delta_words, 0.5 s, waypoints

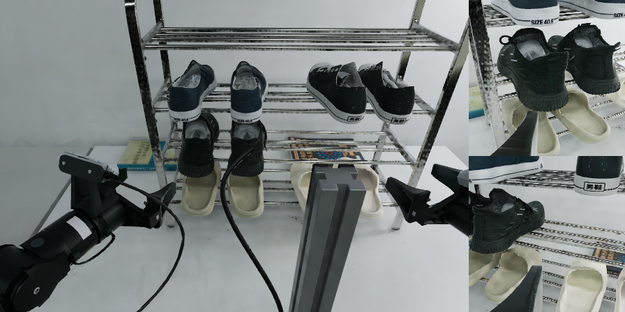R 301 321 416, -36 6 93, 93 0 36, 93. L -150 331 415, 41 11 91, 91 0 -41, 93. Camera 678, 0 56 83, 100 0 0

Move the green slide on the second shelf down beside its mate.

R left 1 ccw 1 open 1 L right 5 up 10 near 5 tipaway 3 cw 1 tipright 1 open 1
